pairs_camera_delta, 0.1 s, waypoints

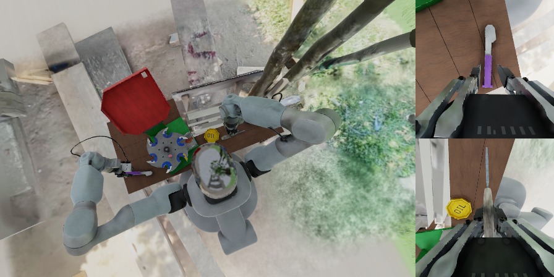R 134 -18 1077, 7 44 90, 56 72 -40, 18. L -460 207 1122, 29 33 90, 3 94 -35, 35. Camera 1626, 0 -18 -98

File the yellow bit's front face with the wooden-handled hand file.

R: position x=-34 y=+4 z=-20 rotation rx=-2.0 ry=-5.2 rz=-0.8 grip=-18 | L: position x=+0 y=+0 z=+0 rotation rx=+0.4 ry=-0.4 rz=+0.0 grip=+1
